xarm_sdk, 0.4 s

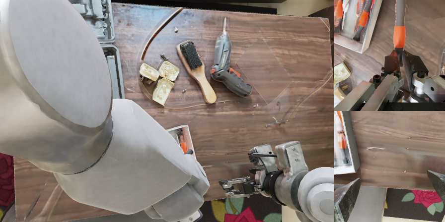R 197 -268 92, 0 0 -100, 25 -97 1, 88. L 246 -38 87, 5 -17 -98, -54 82 -17, 10. Camera 306 200 867, 6 -35 -93, -2 -94 35
right.set_servo_cartesian([196.7, -268.3, 91.9, 179.7, 0.0, 14.6])
right.set_gripper_position(846)
left.set_servo_cartesian([246.3, -37.7, 86.7, -170.4, -2.6, -147.0])
left.set_gripper_position(95)

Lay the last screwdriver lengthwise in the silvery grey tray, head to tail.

right.set_servo_cartesian([196.2, -267.3, 91.7, 179.8, 0.1, 14.5])
right.set_gripper_position(850)
left.set_servo_cartesian([251.9, -60.1, 86.4, -168.6, -1.4, -154.4])
left.set_gripper_position(60)
